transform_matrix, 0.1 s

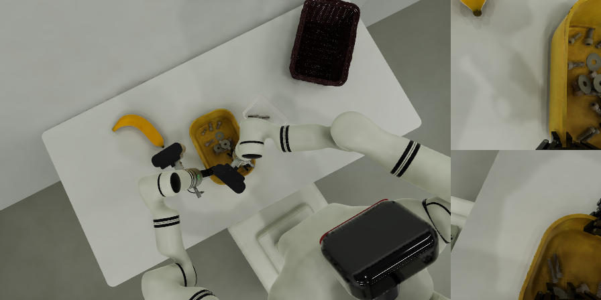R 301 58 36, -5 11 -99, 95 30 -1, 23. L 318 158 49, -7 -29 -95, -8 -95 29, 9. Camera 273 122 1007, 9 -5 -99, -53 -85 0
right matrix: -0.301 0.952 -0.049 0.301 0.946 0.305 0.112 0.058 0.121 -0.013 -0.993 0.036; gripper: 0.023
left matrix: 0.994 -0.080 -0.075 0.318 -0.098 -0.953 -0.287 0.158 -0.049 0.293 -0.955 0.049; gripper: 0.009

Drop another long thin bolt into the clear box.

right matrix: -0.298 0.953 -0.049 0.301 0.947 0.301 0.114 0.060 0.124 -0.013 -0.992 0.029; gripper: 0.024
left matrix: 0.994 -0.079 -0.076 0.318 -0.098 -0.953 -0.288 0.159 -0.050 0.294 -0.955 0.049; gripper: 0.005
